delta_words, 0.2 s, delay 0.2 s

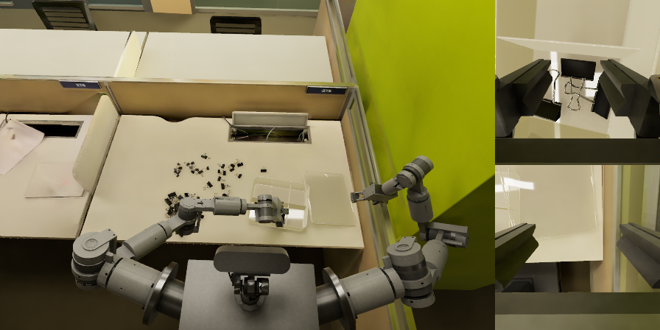R 506 1165 562, -2 97 24, 100 4 -7, 74. L 184 1395 588, 31 93 17, -5 20 -98, 48. Camera 1437, 1 84 54, 100 -1 0

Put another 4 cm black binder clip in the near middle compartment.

R tipaway 0 L up 9 near 1 tipaway 0 close 1
